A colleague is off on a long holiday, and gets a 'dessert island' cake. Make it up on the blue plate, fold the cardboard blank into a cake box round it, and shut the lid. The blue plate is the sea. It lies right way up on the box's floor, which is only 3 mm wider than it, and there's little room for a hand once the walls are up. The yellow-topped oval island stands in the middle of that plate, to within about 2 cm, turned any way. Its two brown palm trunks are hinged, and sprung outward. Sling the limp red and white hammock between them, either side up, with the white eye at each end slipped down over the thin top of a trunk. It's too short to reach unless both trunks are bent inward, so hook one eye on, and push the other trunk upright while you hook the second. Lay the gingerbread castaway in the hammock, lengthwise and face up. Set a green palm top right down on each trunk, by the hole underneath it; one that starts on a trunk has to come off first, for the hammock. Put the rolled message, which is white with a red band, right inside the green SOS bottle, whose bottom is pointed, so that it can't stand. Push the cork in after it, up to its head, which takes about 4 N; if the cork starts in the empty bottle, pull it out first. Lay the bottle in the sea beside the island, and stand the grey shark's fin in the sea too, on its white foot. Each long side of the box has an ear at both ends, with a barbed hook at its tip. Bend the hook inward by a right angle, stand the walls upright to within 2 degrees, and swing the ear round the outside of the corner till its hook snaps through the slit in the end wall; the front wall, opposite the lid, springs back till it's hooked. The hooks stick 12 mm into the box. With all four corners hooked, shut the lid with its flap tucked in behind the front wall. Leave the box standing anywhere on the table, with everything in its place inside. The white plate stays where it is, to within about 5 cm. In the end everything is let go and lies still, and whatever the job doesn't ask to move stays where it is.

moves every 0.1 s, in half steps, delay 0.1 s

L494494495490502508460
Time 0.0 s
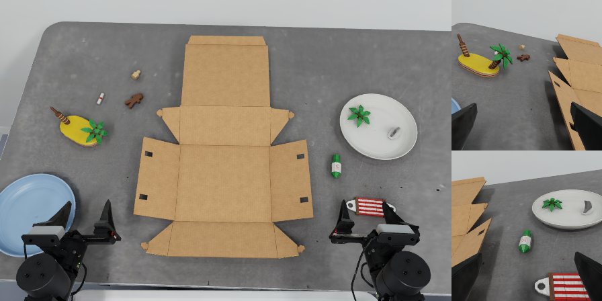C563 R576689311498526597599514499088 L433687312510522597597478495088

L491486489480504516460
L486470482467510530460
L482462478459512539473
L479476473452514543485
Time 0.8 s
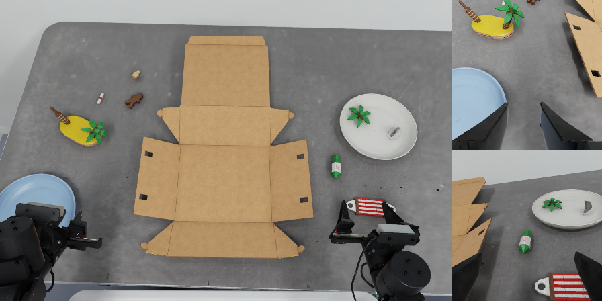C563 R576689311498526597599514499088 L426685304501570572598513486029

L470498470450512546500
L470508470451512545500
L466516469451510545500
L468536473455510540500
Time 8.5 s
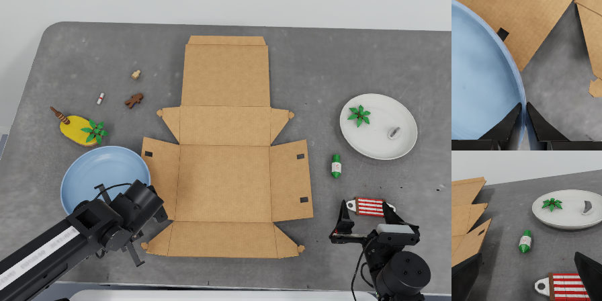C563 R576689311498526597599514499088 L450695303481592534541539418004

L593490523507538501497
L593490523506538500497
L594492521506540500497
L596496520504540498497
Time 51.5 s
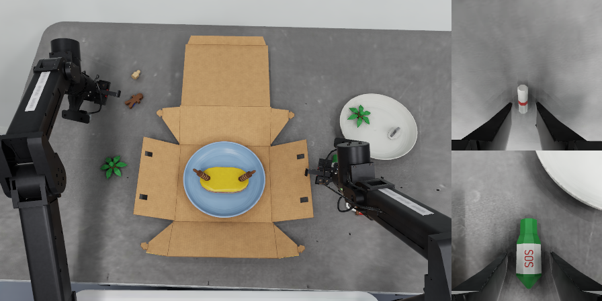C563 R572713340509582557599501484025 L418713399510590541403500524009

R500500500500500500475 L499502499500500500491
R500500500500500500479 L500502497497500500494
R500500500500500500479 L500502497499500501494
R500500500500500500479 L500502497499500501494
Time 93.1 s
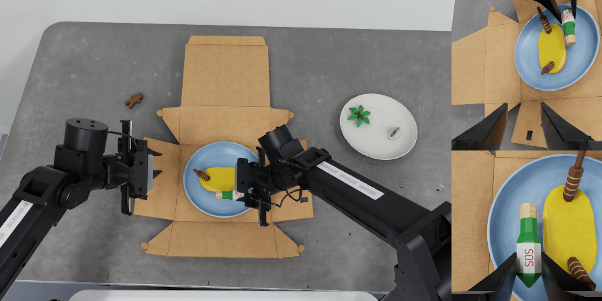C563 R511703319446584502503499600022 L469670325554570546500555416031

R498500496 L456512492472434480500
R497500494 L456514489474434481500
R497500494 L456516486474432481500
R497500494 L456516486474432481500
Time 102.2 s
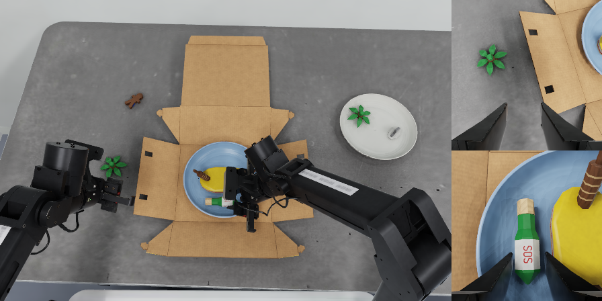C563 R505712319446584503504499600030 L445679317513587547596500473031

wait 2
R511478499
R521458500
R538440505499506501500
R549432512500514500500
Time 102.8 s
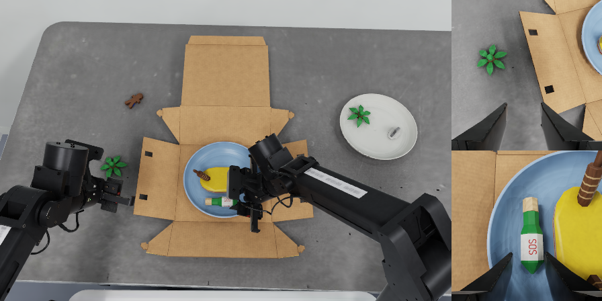C563 R509706318446584502504501600030 L445679317513587547596500473031

R572454525496536499500
R588476540493556496500
R600492551488570495500
R599492552491572495500
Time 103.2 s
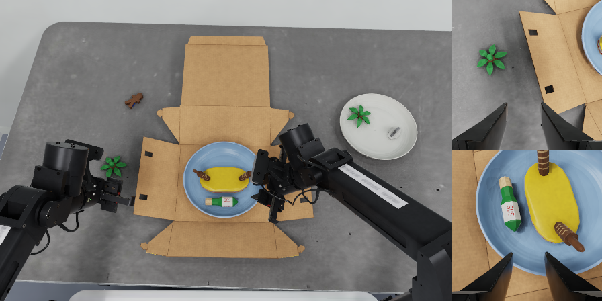C563 R524700323449585513533506594030 L445679317513587547596500473031

R599492552491572495500
R600492554491572495500
R601492552491572495500
R601490552491574495500
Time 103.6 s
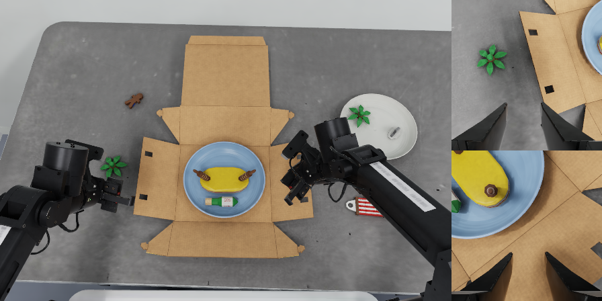C563 R541700330459588525567510573030 L445679317513587547596500473031

R603488553493574496500
R604490552493574496500
R604492549491572495500
R604490549491572492500
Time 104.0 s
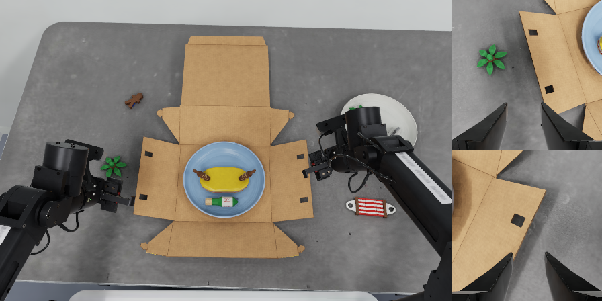C563 R562699340477591534594513530030 L445679317513587547596500473031

R606490550491574492500
R607492546491574492500
R608492545491574495500
R608490545490574493500
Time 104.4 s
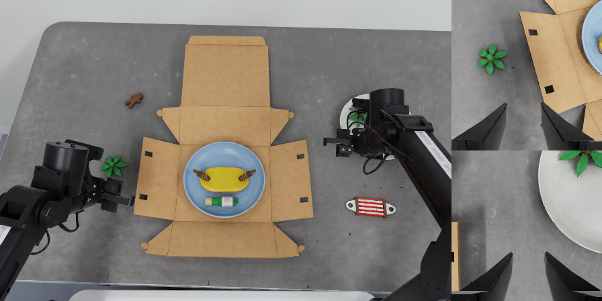C563 R580698349495594533598511485030 L445679317513587547596500473031

R610490543491574492500
R608492539491574492500
R604492535491572492500
R598492532491568492500
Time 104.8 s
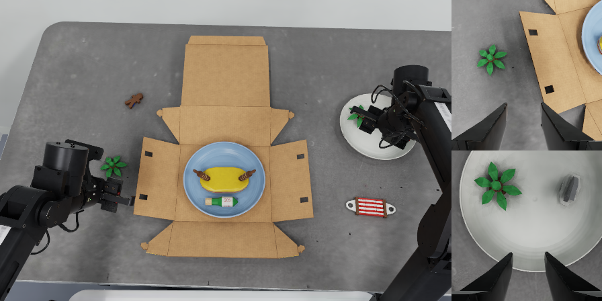C563 R598696357510596525582506443030 L445679317513587547596500473031

R575494522493550493500
R554496512493536493500
R531496504497520494500
R518498501500510494500
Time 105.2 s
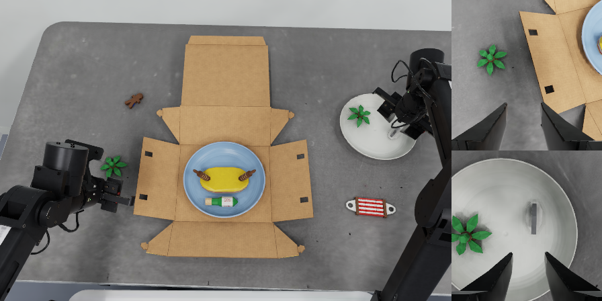C563 R607696361516597517567502426030 L445679317513587547596500473031

R516496501500506494500
R514496502501504493500
R514496502501504493500
R514496502501504493500
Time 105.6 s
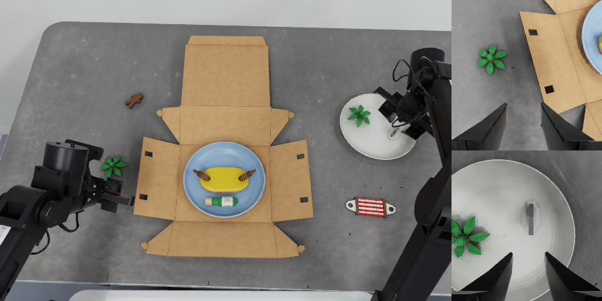C563 R607696360516597517566502425030 L445679317513587547596500473031

R513494504503504494500
R514496502503504494500
R514496502503504494500
R514494505503504494500
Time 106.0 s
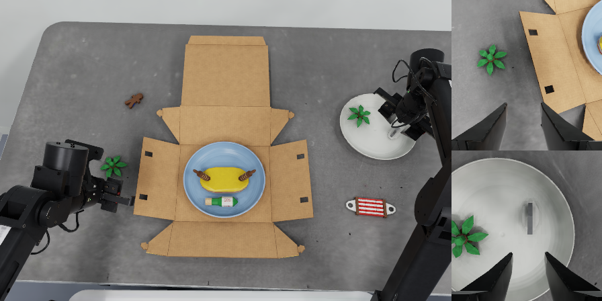C563 R607697360516597516566502425030 L445679317513587547596500473031

R514492505504504493500
R514492505503504494500
R514492505503504494500
R514492505503502494500
R514496502501502493500
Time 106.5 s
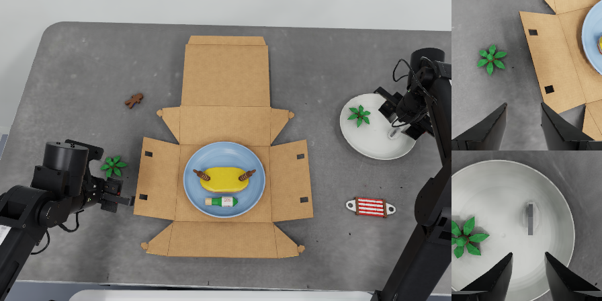C563 R607696360516597517566502425030 L445679317513587547596500473031

R514496502501502493500
R513496504501502493500
R513496504501502493500
R513496504501502493500
R513496504501502493500
R513496504501502493500
R509498502
R506498503
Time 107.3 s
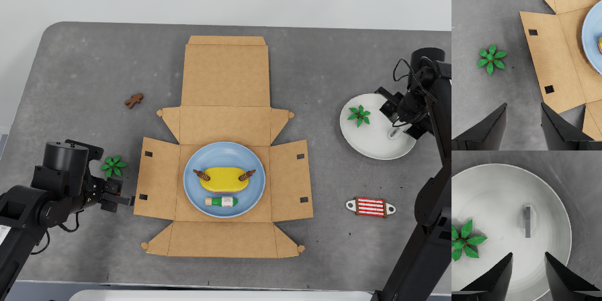C563 R609696361519597517565500424030 L445679317513587547596500473031

R504500501
hold
R510516509
R518532516
R525544520500502500500
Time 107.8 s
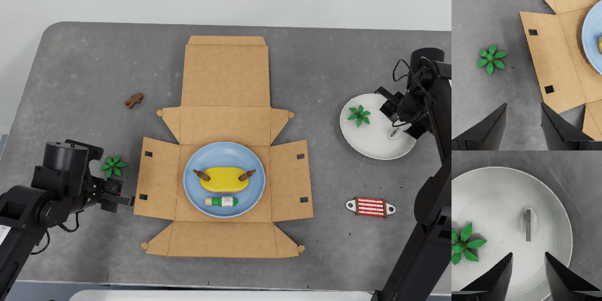C563 R610699362519597517565500424030 L445679317513587547596500473031

R528544523
R521534519
R512526514
R506520511
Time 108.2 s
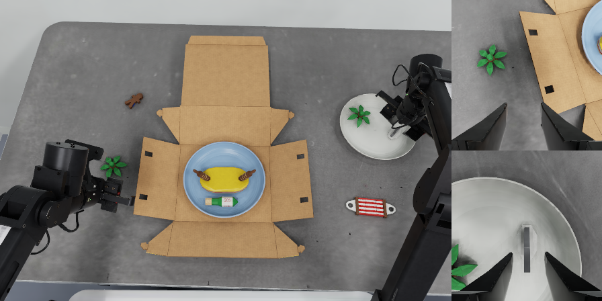C563 R613706365519597516564500424030 L445679317513587547596500473031

R505522507
R504514504
R503504503
hold
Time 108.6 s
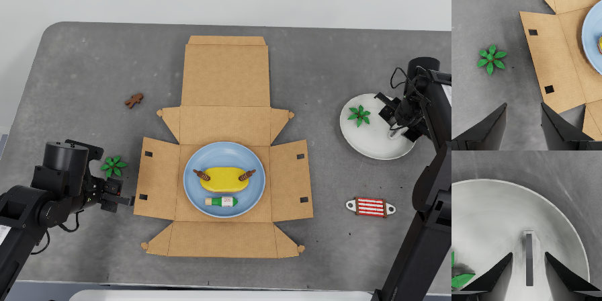C563 R614709366519597516565500424030 L445679317513587547596500473031

hold
R501500501503502500470
R501500501503502500470
R501498501501500501485
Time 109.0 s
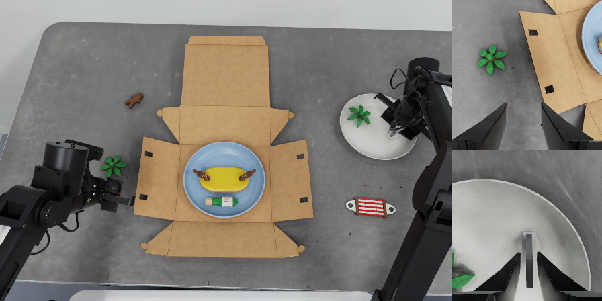C563 R614709366519597516565500424005 L445679317513587547596500473031

R503496503501500501495
R501496501501500501495
R501498499500500500495
hold
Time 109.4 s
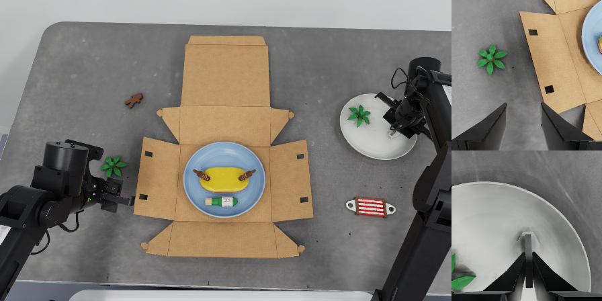C563 R614709366519597517565501424005 L445679317513587547596500473031

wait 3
R499476499
R497454497
R463446493500478500495
R429452486500456500495
R396464483500436500495
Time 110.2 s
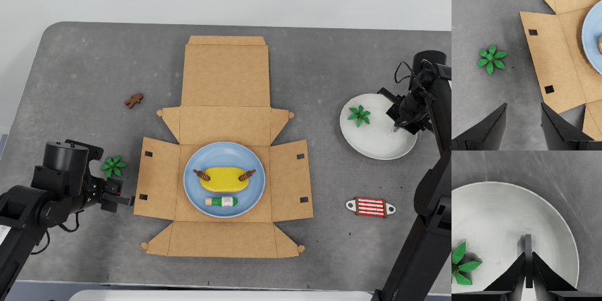C563 R611701365518597518570500428005 L445679317513587547596500473031

R383470485500428500495
R382476487501426499495
R383482485503426500495
R383490485501424501495
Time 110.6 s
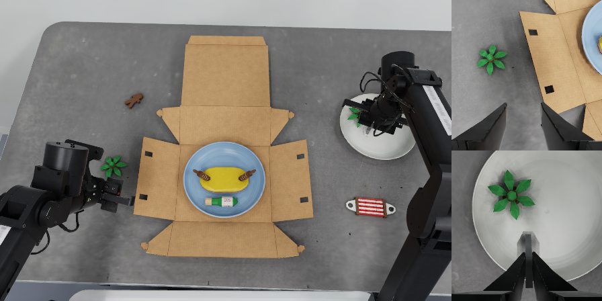C563 R589696361509597524594500466005 L445679317513587547596500473031

R383494485501424501495
R383498485503424500495
R382496484503424500495
R380496486501424501495
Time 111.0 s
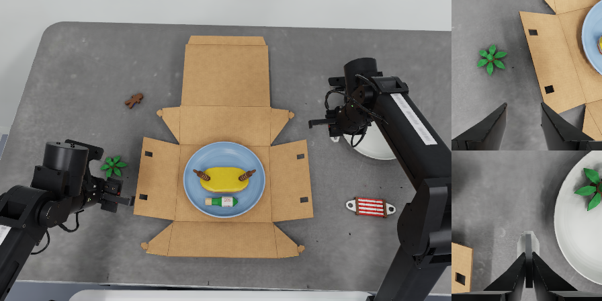C563 R567696357497597524599499514005 L445679317513587547596500473031

R380496483501426501495
R380498480501426501495
R382500478500424503495
R382502478499424501495
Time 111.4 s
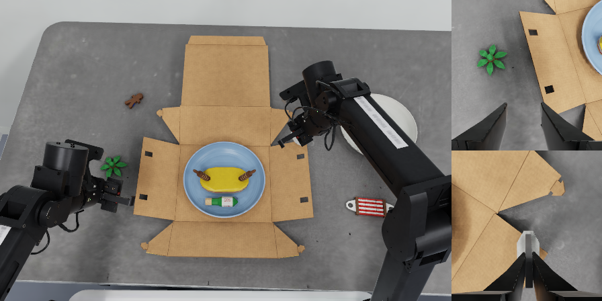C563 R542695353485597521578499563005 L445679317513587547596500473031

R381504476499424501495
R380510474499424501495
R381514473499424501495
R391518474499430501495
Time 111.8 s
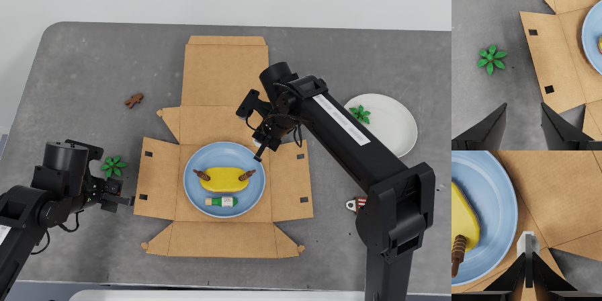C563 R520696350478597512539498592005 L445679317513587547596500473031

R398520475496434502495
R426516481496452502495
R450514481496466502495
R474506487497482503495
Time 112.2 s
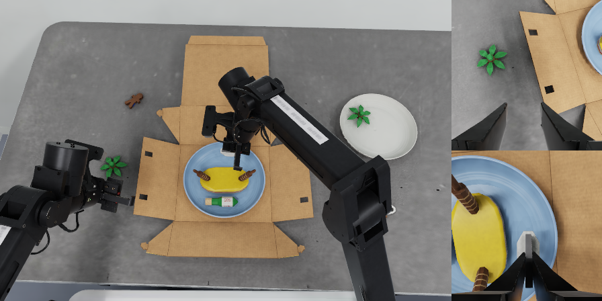C563 R506699347476597504509498600005 L445679317513587547596500473031

R487502491497492503495
R494500495
R494500495
R494502495
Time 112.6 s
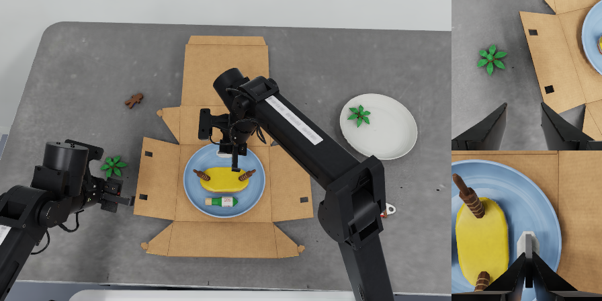C563 R504699347476597503504498600005 L445679317513587547596500473031

R494504495
R494504495
R494502495
R494502495
R494502495
R494502495
R494502495
R494502495
R494502495
R494502495
R494502495
R496502496
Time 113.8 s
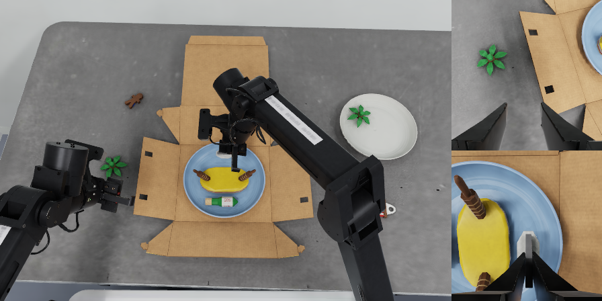C563 R504700346475597502504499600006 L445679317513587547596500473031

hold
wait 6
R499518501500498500495
R497536503500496500495
R499540504
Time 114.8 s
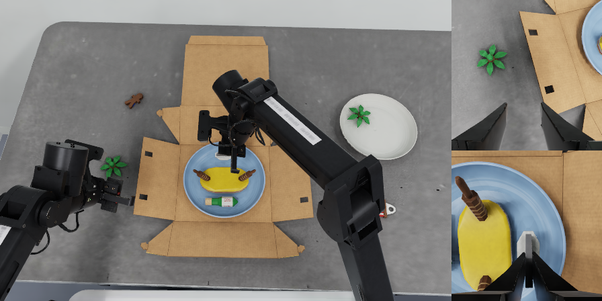C563 R503703346475597500503500600006 L445679317513587547596500473031

R499532504
R499522504
R500518503
R500510503
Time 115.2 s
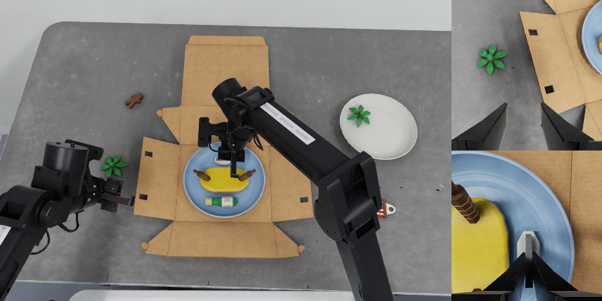C563 R503708346475597500502500600006 L445679317513587547596500473031

R500504503
hold
hold
hold
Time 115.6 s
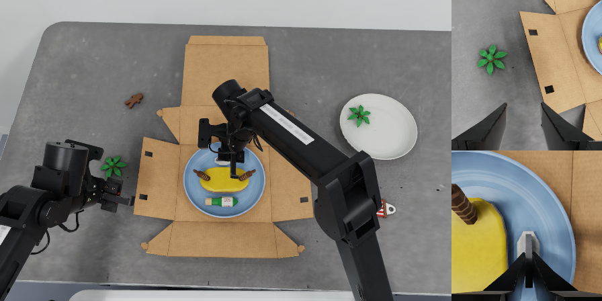C563 R503709346475597501502500600006 L445679317513587547596500473031

R501500501500500500515
R501500501500498500515
R501500501500500500511
hold
hold
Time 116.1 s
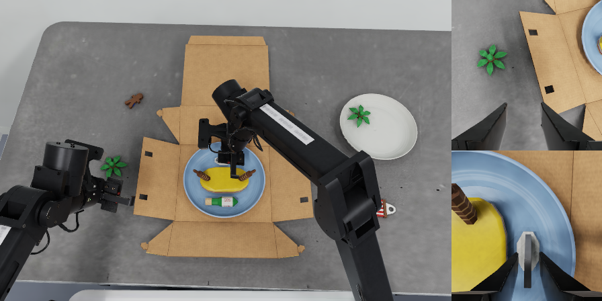C563 R503709346475597501501500600019 L445679317513587547596500473031

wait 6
R506478500
R511456499
R522432496
R532420491500498503500
R564434477500500506500
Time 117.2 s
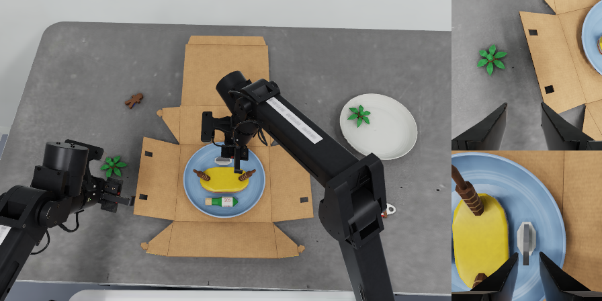C563 R507698346474597501503500600019 L445679317513587547596500473031

R592454465499500510500
R606470464502500513500
R605476466505500515500
R603484464505500515500
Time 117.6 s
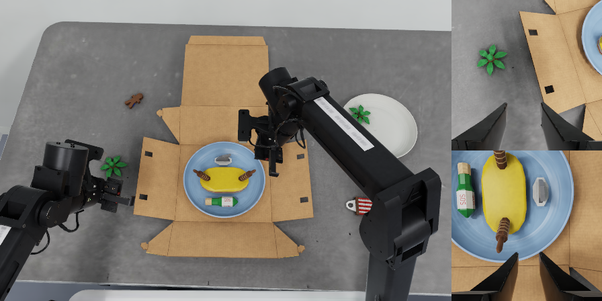C563 R527692339468595500505501600019 L445679317513587547596500473031

R603490464505500515500
R604496463503498514500
R604496463505498515500
R606494461505498515500
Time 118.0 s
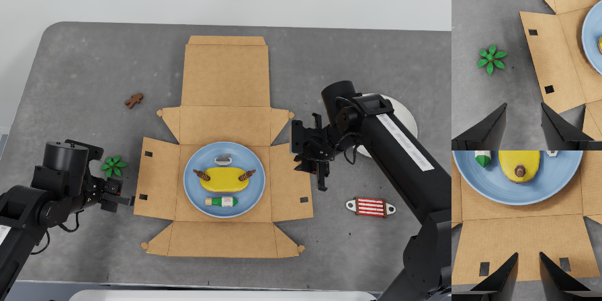C563 R546692332461592502508501600019 L445679317513587547596500473031

R606494458503498514500
R604500457503496514500
R604504454503496514500
R600520456503496514500
